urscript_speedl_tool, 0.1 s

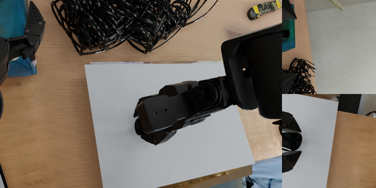R 233 646 146, -16 98 -7, -34 1 94, 43. L -77 518 324, 3 30 95, 100 0 -4, 108. Camera 759, 31 90 30, 94 -33 0

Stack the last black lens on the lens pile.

speedl(in_tool([-0.019, 0.002, 0.001, 0.00, 0.00, 0.00]), a=5) # right
rq_move(180) # right
speedl(in_tool([0.000, 0.000, 0.000, 0.00, 0.00, 0.00]), a=5) # left
rq_move(0) # left
